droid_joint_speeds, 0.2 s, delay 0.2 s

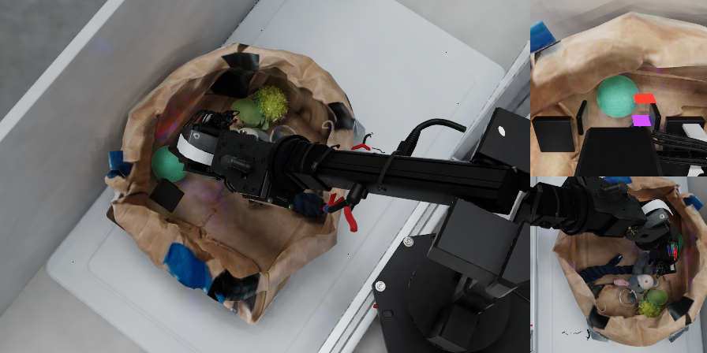R joints 9 7 40 -17 18 20, 325 40 43, 47 11 -87, 12 -99 -6, 57. Camera 107 182 779, 17 -24 -96, -81 -59 0

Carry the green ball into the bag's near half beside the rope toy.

[0.01, 0.18, -0.08, -0.12, -0.08, 0.13, 0.00]
